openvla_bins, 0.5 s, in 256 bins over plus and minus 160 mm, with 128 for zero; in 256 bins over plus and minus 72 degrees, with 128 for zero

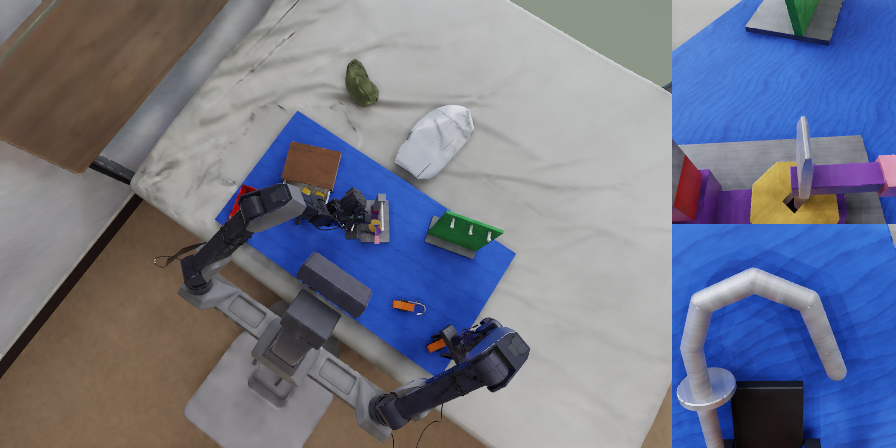R 342 404 1113, -38 33 87, 44 89 -14, 58. L 103 0 1119, 62 15 77, -4 99 -15, 55. Camera 1204, -1 -16 -99

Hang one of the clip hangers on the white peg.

129 128 128 128 128 128 154 124 127 122 128 128 128 149
